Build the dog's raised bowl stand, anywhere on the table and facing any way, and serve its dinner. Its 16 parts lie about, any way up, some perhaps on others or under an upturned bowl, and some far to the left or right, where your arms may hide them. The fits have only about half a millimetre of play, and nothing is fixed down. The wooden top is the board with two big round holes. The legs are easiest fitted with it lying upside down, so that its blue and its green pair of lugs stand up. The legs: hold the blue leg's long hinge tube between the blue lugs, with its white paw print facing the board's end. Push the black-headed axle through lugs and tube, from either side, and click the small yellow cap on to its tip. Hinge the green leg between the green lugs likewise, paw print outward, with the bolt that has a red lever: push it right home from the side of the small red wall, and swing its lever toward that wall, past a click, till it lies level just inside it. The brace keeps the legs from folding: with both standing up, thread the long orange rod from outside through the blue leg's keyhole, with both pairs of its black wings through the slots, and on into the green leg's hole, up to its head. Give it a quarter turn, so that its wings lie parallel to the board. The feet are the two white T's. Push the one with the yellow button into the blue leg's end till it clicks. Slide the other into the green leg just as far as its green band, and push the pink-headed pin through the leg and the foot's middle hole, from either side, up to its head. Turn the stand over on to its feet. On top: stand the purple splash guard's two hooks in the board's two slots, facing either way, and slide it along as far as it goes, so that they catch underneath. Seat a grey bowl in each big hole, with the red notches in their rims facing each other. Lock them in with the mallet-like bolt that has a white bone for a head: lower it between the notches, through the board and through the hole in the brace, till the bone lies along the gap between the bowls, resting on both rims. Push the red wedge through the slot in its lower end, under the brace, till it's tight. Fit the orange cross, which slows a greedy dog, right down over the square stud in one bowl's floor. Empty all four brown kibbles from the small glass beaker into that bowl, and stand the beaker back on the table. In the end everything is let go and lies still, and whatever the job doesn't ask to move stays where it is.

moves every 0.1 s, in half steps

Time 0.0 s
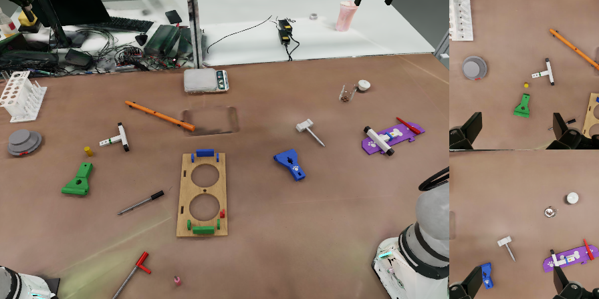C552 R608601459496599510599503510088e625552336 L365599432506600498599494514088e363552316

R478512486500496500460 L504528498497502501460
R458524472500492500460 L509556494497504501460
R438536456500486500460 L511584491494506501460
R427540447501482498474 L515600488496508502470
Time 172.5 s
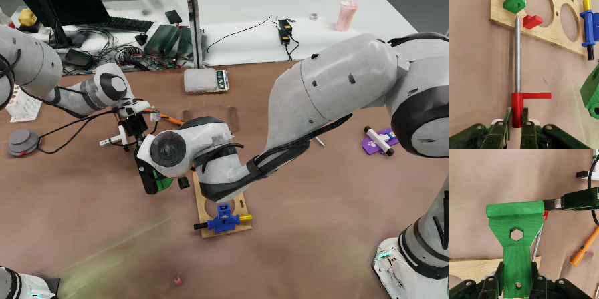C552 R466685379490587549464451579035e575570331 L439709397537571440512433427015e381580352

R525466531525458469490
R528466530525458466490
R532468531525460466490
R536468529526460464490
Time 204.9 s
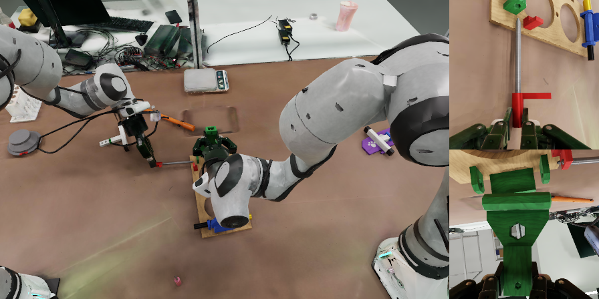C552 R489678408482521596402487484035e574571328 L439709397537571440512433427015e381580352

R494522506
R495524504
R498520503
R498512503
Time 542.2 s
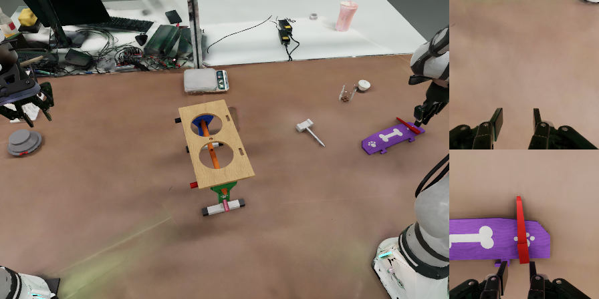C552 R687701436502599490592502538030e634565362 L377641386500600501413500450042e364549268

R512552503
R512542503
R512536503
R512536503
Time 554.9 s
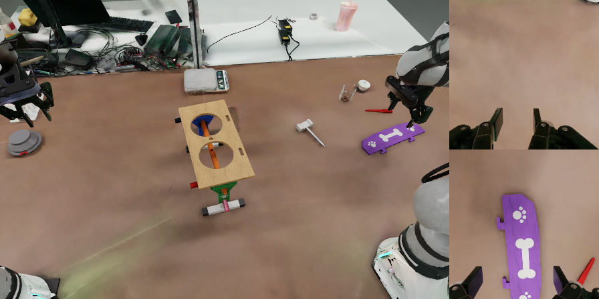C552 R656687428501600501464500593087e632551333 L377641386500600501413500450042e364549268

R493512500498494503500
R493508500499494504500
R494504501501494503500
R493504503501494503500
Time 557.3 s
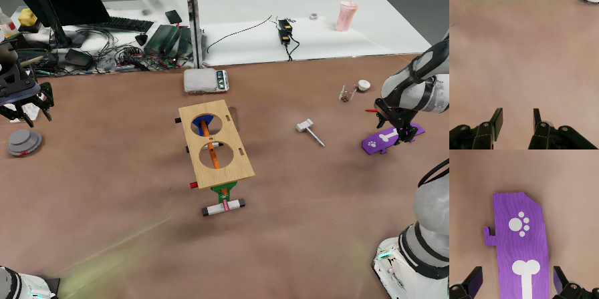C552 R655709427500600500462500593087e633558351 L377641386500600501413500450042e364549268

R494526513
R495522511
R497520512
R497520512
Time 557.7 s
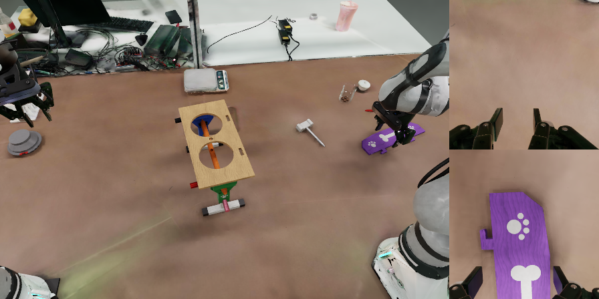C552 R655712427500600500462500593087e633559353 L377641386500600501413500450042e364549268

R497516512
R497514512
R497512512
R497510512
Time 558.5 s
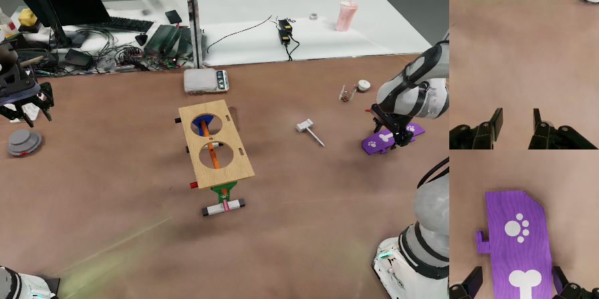C552 R655715428500600500462500593087e633561356 L377641386500600501413500450042e364549268

R498502511
R498502511
R499502509
R498502506
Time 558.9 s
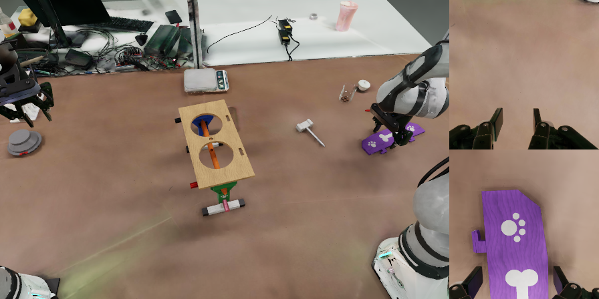C552 R655716429499600500462500593087e634561356 L377641386500600501413500450042e364549268

hold
hold
hold
hold
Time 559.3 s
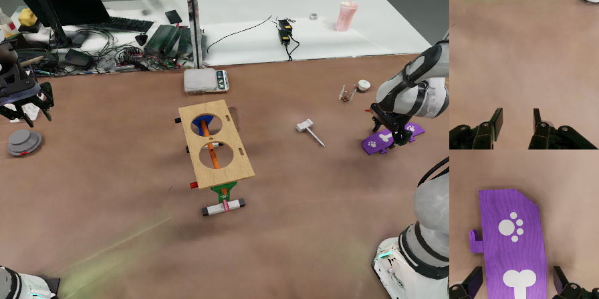C552 R654716429499600500462500592087e634561357 L377641386500600501413500450042e364549268

hold
hold
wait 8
R500498500500500500460
R500498500500500500460
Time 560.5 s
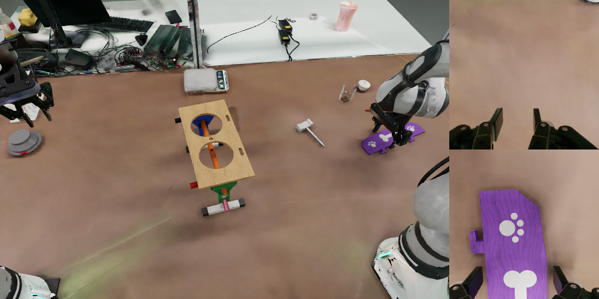C552 R654716429499600500462500592080e634561357 L377641386500600501413500450042e364549268

R500498500500500500460
R500498500500500500460
R499500497500500500460
R500500500500500500460
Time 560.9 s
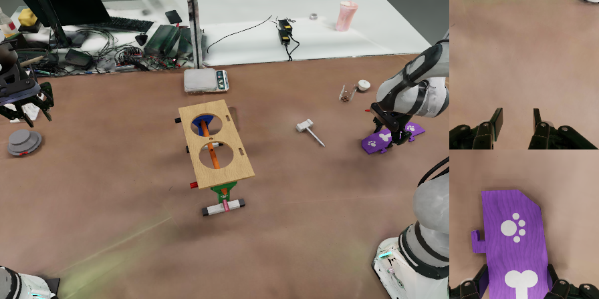C552 R654716429499600499462500593072e634561356 L377641386500600501413500450042e364549268

R500500500
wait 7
R500472500 L523488513498500496488
R500446500 L544478527496500492488
R483422496501498503490 L566468541493502488488
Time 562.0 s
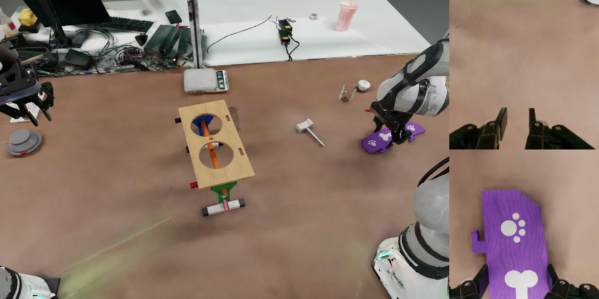C552 R654714429498600499462500592072e634560355 L380640386503600501413503450030e364549269

R467404495499496504490 L580462553493502486500
R453398491500494507490 L587462565489504483500
R462422489501496506490 L565478557491502489500
R451434484501496506490 L566482560489502488500
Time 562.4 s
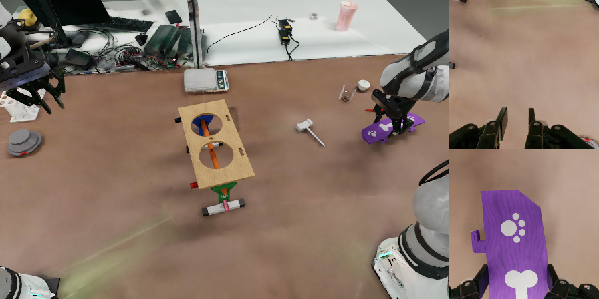C552 R649702430495600498460499592072e632555346 L390634391510599500413509451030e364548274

R438444478500494507490 L570482561487502487500
R423446475498492511490 L582474564485502483500
R438456478500494507490 L565480555487502487500
R438454478501494510490 L567480559488502485500
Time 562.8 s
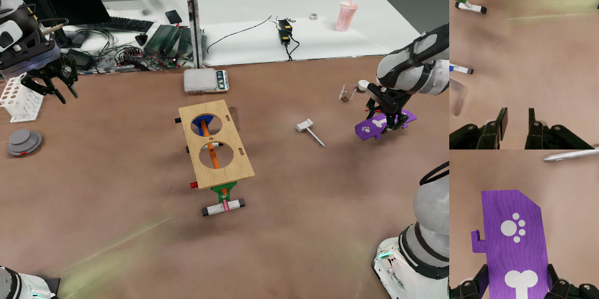C552 R639695429490599497457499590072e630553341 L400629397519598496414514451030e365547283

R436452477501492510490 L570480561488502482500
R426446475499492512490 L580474565487502480500
R444456480502494508490 L562482555488504485500
R439454479501492510490 L564482559488504485500
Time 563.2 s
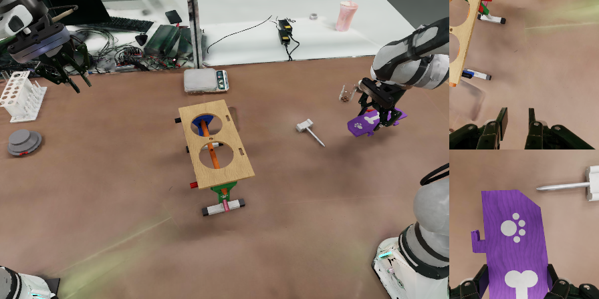C552 R629690428485599496453497588072e629551336 L409625402528596492415521451030e366547290

R435452479501492510490 L570482561488504482500
R426450478499490512490 L580478565485504478500
R443458481501494510490 L562486555488504485500
R442456483501492510490 L564488559488504485500
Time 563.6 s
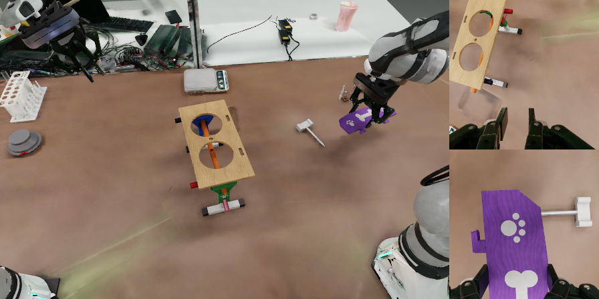C552 R618684426479598494450494586072e628550331 L418620407537592488417527451030e367547299

R439454484499492512490 L569486562488504482500
R427450483498490513490 L580482565487504480500
R444458490501492510490 L562490555488504485500
R441456492501492510490 L564492559488504485500
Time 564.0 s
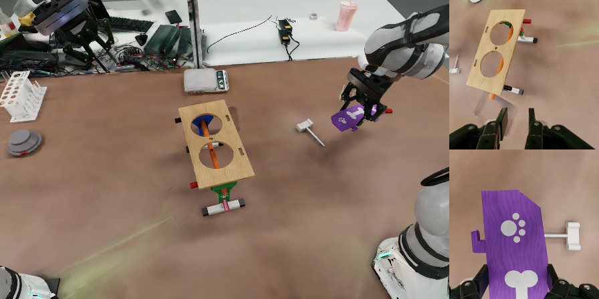C552 R608679424473596492446492584072e627550328 L427615413546588484419533451030e369549307

R436454491499492512490 L571490559487504484500
R427450490498490513490 L582486564486502481500
R446458495501492510490 L566494556489502488500
R443458496499492512490 L570498558489502488500
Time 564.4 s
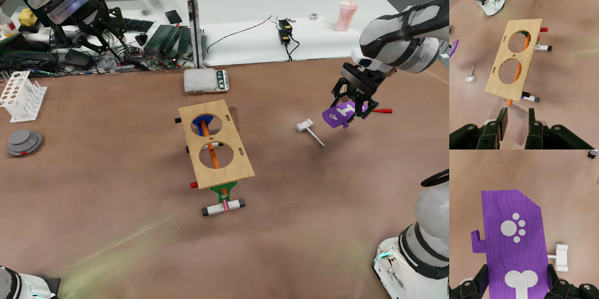C552 R597674422467594489442489581072e626549326 L437611418554582481422539451030e371552315

R438456492498492513490 L577496558487502487500
R427452490497490515490 L586492562487500484500
R446460495499492512490 L568498552488500490500
R443460496499492512490 L574506551487498491500
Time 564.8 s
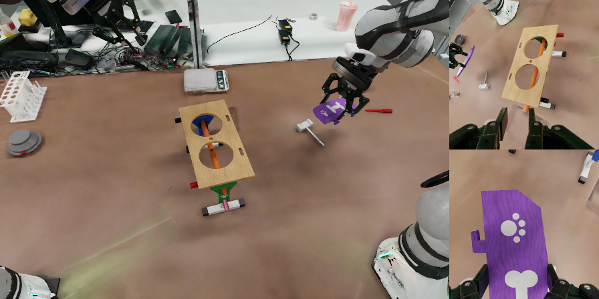C552 R587668421460591486439485578072e625549325 L446607423560577478425545452030e373555323

R440458494499492512490 L581510549487498491500
R428454493498490513490 L594510550487498491500
R446462495499492509490 L575516542487498494500
R443460496499492512490 L563532532489498498500
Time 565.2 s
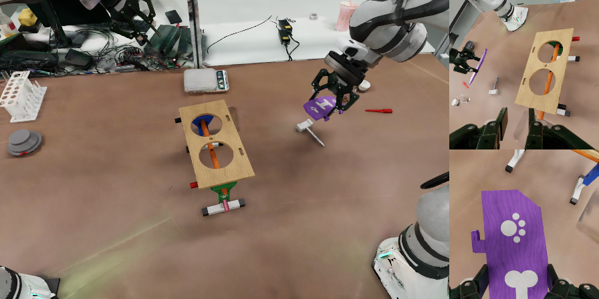C552 R577664419455588483436482575072e625549325 L456606427564573475427548452030e375559330

R440460496498492513490 L550548519490496501500
R430456494497490515490 L547556509490496501500
R449466497498492511490 L538550511493494500500
R443466499498492511490 L530542513494494501500
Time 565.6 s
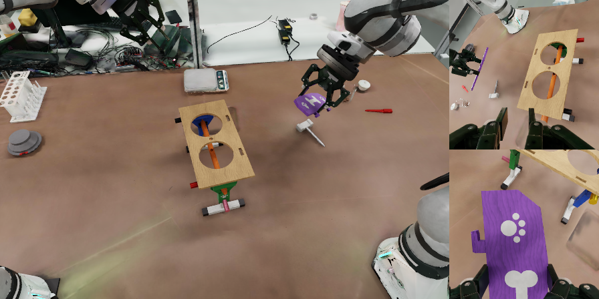C552 R566657417449583479434477571072e624549324 L461609427564572473426548452030e377561332

R438466500497492512490 L519536515494492501500
R426464499497490515490 L513532513493494503500
R445474504498492511490 L512530515493492503500
R442476505496492509490 L512530515493494503500
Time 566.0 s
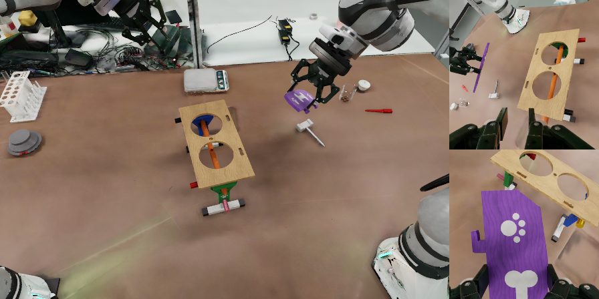C552 R556651415444579476432472568072e623549324 L462610427564572473427547451030e377561333

R436476506495492511490 L510528514496494502500
R425472505495490516490 L511520509
R443482510495492511490 L506510506
R440482511495492511490
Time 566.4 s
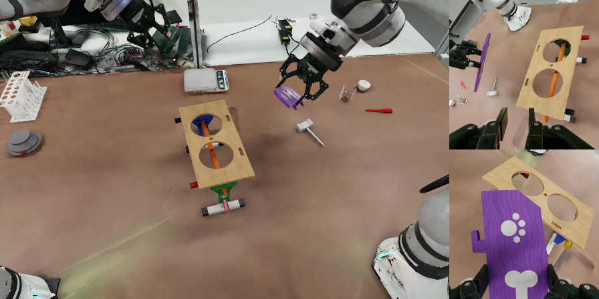C552 R546646414439574472431468564072e622550326 L464614428564572473427546449030e378562334

R436480510495492511490 L497494501
R422472509494490513490 L497492501
R441482509494492508490 L497492501
R438480510496492509490 L497492501
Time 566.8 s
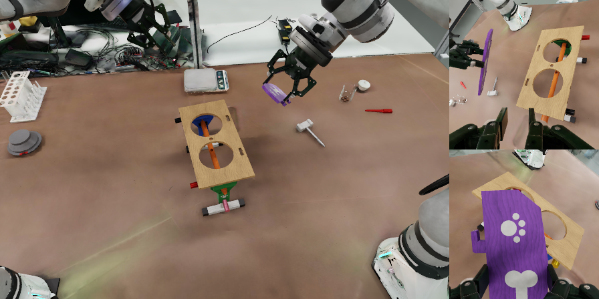C552 R535641412436570468430463561072e620550329 L464614429564572473428546449030e378562334

R434478509495492511490 L496494499
R422472509494490513490 L497496498
R440482511494492508490 L497498498
R437480511494492508490 L498500496
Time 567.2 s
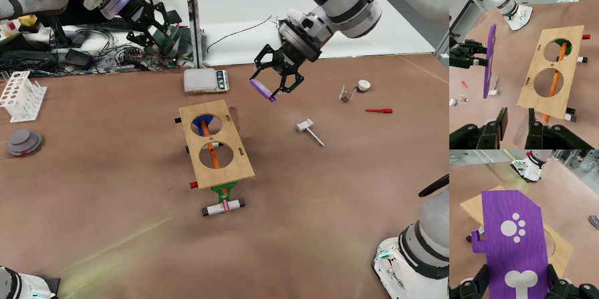C552 R525636411433565464429459557072e618551332 L464613429565572474428546449030e378562334

R432480512495492511490 L498500496
R421472510494492513490 L498500496
R439482512494494508490 L499502494
R437482511494494508490 L499502494
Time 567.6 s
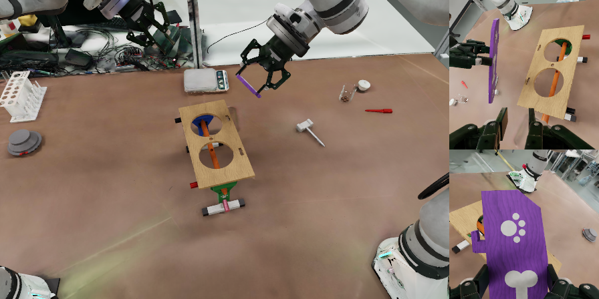C552 R515631410431560460429455554072e616552336 L464613429565572474428546449030e378562334

R433480511494494508490 L499502494
R421474510495492511490 L498502496
R439482512494494508490 L498502496
R435482512494494508490
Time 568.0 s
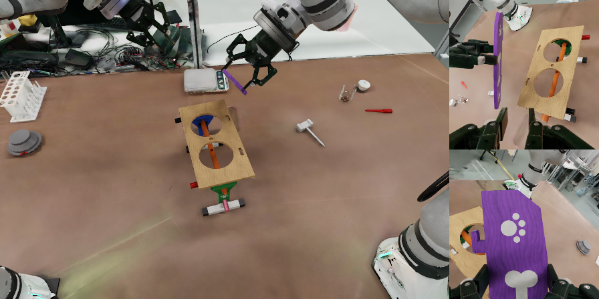C552 R504627408429556456429451552072e613554339 L464613429564572473428546449030e378562334

R429480513494494508490
R420472512493494510490
R436482513496496507490
R433482514494496506490
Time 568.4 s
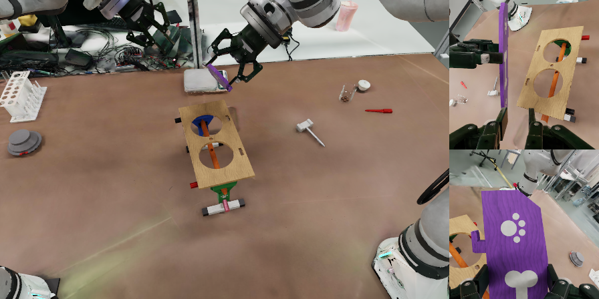C552 R494622407428551453430447549072e610556343 L464613429564572473427546449030e378562334

R435482515494496506490
R435480515492498504490
R438482514492498504490
R453490517493500500490
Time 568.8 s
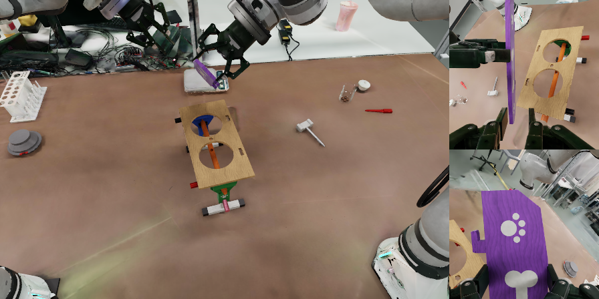C552 R485618406428548450431444546072e607558346 L464614428564572473427546449030e378562334

R462492518491502499490
R468494520492502497490
R472496517491504496490
R473498516491504496490
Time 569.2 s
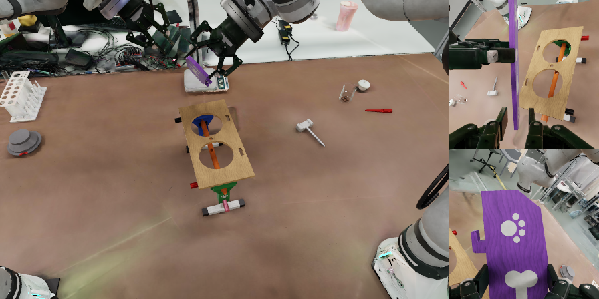C552 R482616406428546449432443545072e606560348 L463613428564572473427546449030e378562334

R475500517491504496490
R476500518491504496490
R476500518492504497490
R479500517491504496490
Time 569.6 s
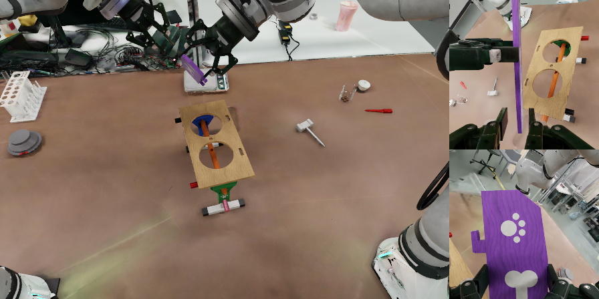C552 R478614405428545448432442544072e604561350 L463613428564572473427546449030e378562334

R483502518492504494490
R488504518492506494490
R492508519492506494490
R495508518492506494490
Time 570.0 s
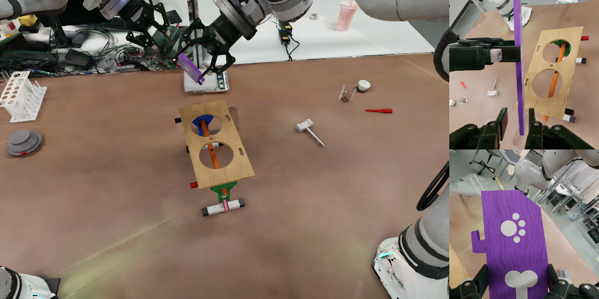C552 R477614405428545448432442544072e604561350 L463613428564572473427546449030e378562334

R495510518492506494490
R495508518492506494490
R496508517493504496490
R498506513496504495490
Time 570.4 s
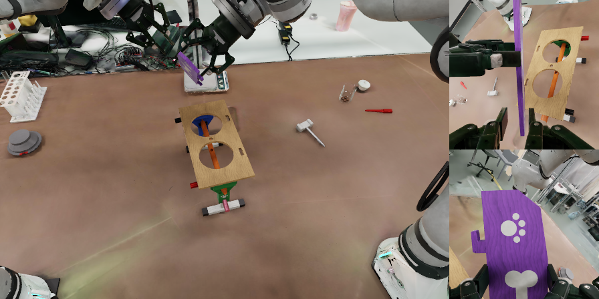C552 R476614407427544448432444547072e603562352 L463613428564572473427546449030e378562334

R501504510
R502502504
R504502501
R506502499
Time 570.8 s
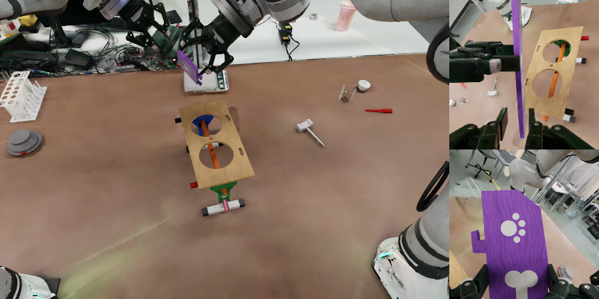C552 R476614408427544448432445549072e603563353 L463613428564572473427546449030e378562334

R504504498
R506504499
R506504499
R504504498
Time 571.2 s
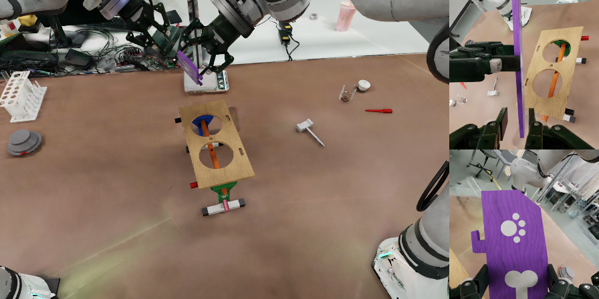C552 R476615408427545448432445548072e603563353 L463613428564572473427546449030e378562334

hold
hold
hold
hold
L515516496501496496500
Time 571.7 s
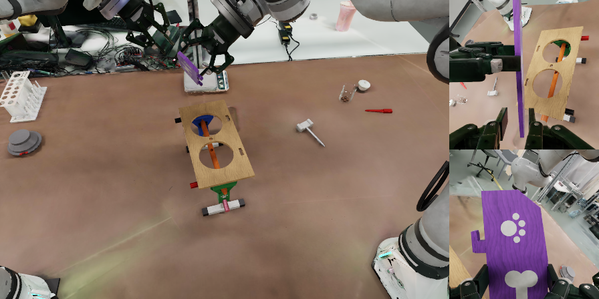C552 R476615408428545448431445548072e603563353 L463613428564572473427546449030e378562334

L527532492500492493500
L537544484502490489500
L540546476502490487500
L534534474501490488500
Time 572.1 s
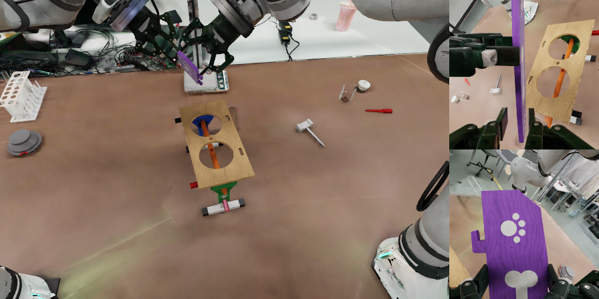C552 R476615408427545448431445548072e603563352 L468621428568570477431549446030e379561332

L528524475501494491500
R501502498 L523512479500496493500
R501502498 L523506484
R501502498 L522502488
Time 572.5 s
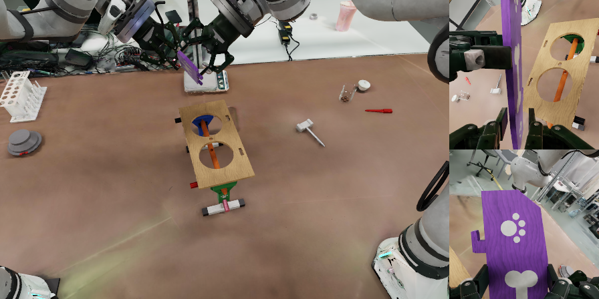C552 R476615408428545448431445548072e603563352 L471625426569569479433549444030e379560330

R501502498 L523502491
L523504491
L522502493
L521500494
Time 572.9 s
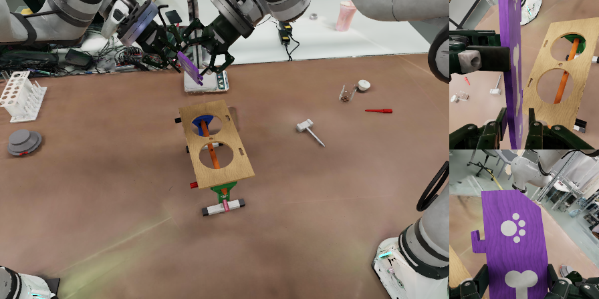C552 R476615408428545448431446548072e603563352 L472626425569569479433549444030e379560330

L519498496
L519496496
L518496498
L517496497
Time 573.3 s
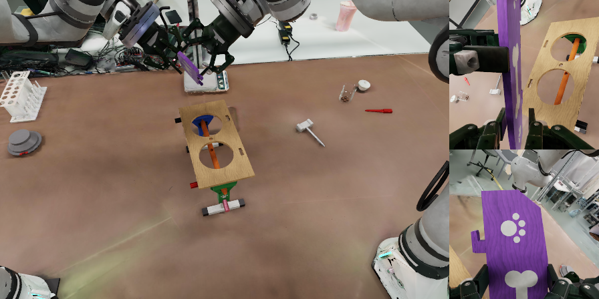C552 R476615408428545448431445548072e603562352 L473627424569569479433549444030e380560330

L516496498
L514494497
L513494499
L513492499
L510494499
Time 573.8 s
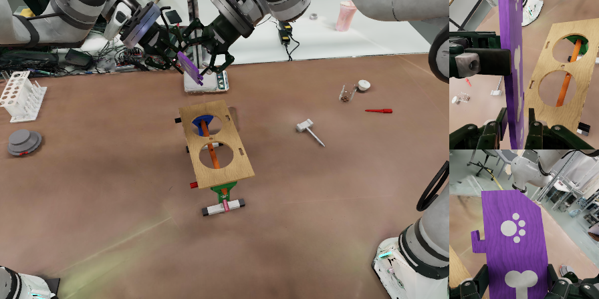C552 R476615408428545448431445548072e603562352 L474626424570568479434550444030e380560330

L507496500
hold
hold
hold
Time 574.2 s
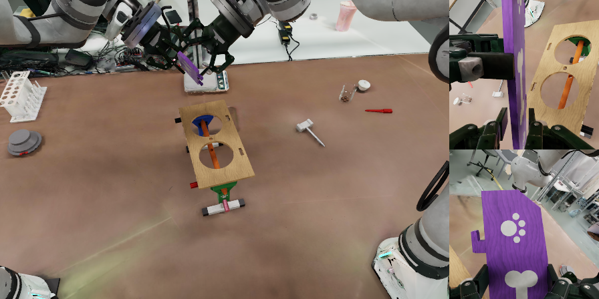C552 R476615408428545448431445548072e603562352 L475626424571568479434551444030e380560330

L496502502
hold
hold
hold
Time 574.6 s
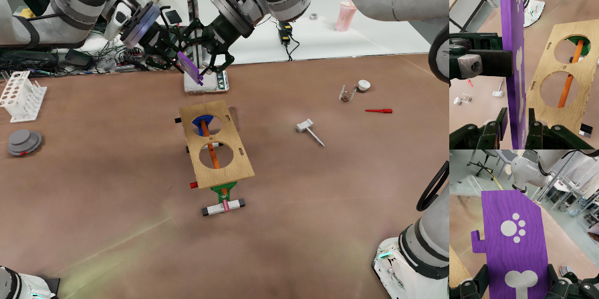C552 R476615408428545448431445548072e603562352 L474626424571568479435551444030e379560330

hold
L502500501499500502470
L502500501499500502470
L502500501499500502471
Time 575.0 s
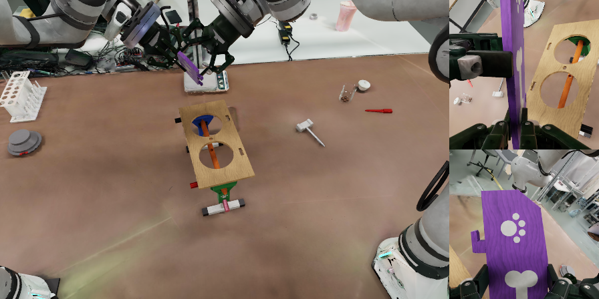C552 R476615408428545448431446548072e603562352 L475626424571567479435551444012e380560330

L502500501499500502487
L500500500499500502490
L500500500499500502490
L500500500499500502490
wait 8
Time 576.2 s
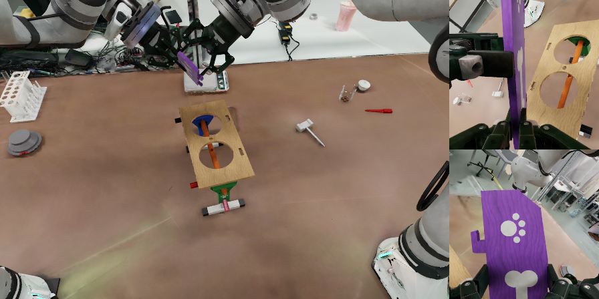C552 R476615407428545448431446548072e603562352 L475626424571568479435551444010e380560330

R502500501501500503516
R502500501501500503516
R502500501501500503516
R502500501501500503512
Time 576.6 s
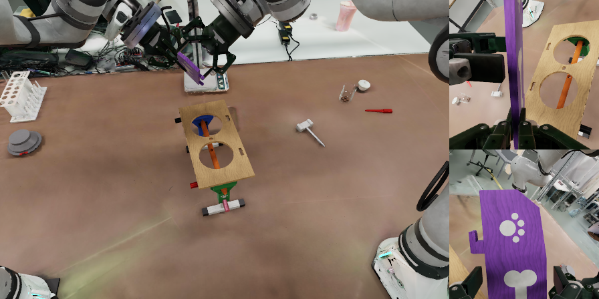C552 R476615408427545448431445548088e603562352 L475627424570568479434550444009e380560330

hold
hold
hold
hold
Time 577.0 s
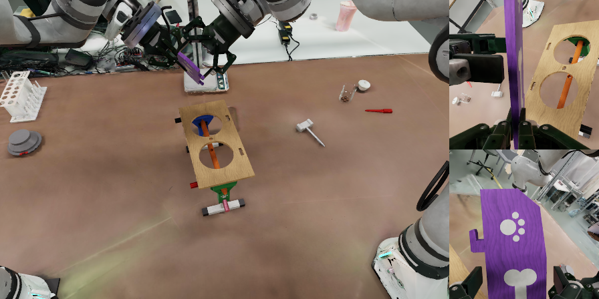C552 R477615408427545448432445548088e603562352 L475626424570568479434550444009e380560330

hold
hold
hold
hold
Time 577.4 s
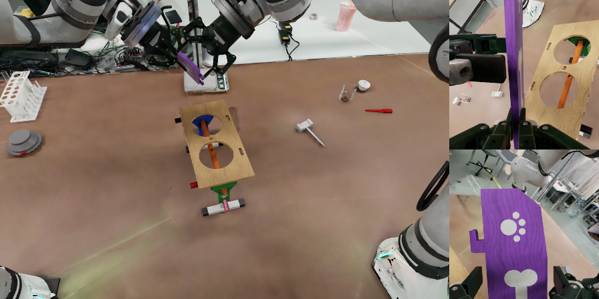C552 R476615408427545448432445548088e604562352 L475626424570568479434550444009e380560330

hold
R519478503
R538460508
R565454514496498492500
R586456519493498486500
